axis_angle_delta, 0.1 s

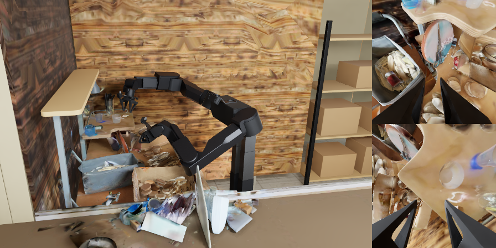R 599 -435 235, 24 15 -96, 57 -82 2, 55. L 586 -156 133, 58 -55 -60, -70 -72 -1, 30. Base. Camera 1022 1536 864, -36 -87 -34, -92 39 0

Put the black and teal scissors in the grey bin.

right position: -0.2 -2.9 -0.5; rotation: -0.02 0.09 1.00 2.5; gripper: 5.6
left position: 1.4 -0.5 -0.9; rotation: 0.15 -0.15 0.98 1.8; gripper: 3.2
base: 0.0 0.0 0.2
